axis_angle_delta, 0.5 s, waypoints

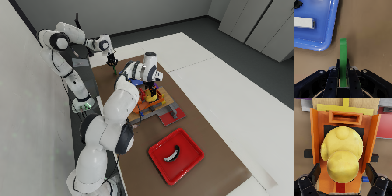R 529 30 209, -2 -1 -100, 10 -99 1, 88. L 378 615 86, 0 -25 -97, -100 -2 1, 13. Camera 245 -528 951, 26 55 -79, 90 -43 0

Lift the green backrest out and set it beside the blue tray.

right position: 0.0 0.0 -1.3; rotation: 0.56 -0.74 -0.38 1.2
left position: 0.0 0.0 -0.2; rotation: 0.75 -0.64 0.15 0.5; gripper: 4.2
